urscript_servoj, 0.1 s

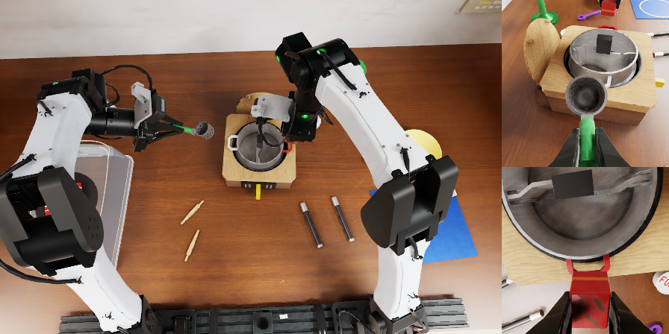R joints 21 124 120 -84 -5 -56, 395 -82 152, 1 10 -99, 98 -22 -2, 25. L joints 11 119 97 -72 62 95, 407 173 180, 12 -88 -46, -99 -13 0, 11. Camera 67 26 796, 36 -1 -93, -4 -100 0
servoj([0.3719, 2.1697, 2.0915, -1.4578, -0.0899, -0.9702]) # right
rq_move(189) # right
servoj([0.1914, 2.0773, 1.6948, -1.2608, 1.0750, 1.6526]) # left
rq_move(225) # left

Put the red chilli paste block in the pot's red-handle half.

servoj([0.4165, 2.1995, 2.1496, -1.4629, -0.1181, -1.0360]) # right
rq_move(192) # right
rq_move(255) # left
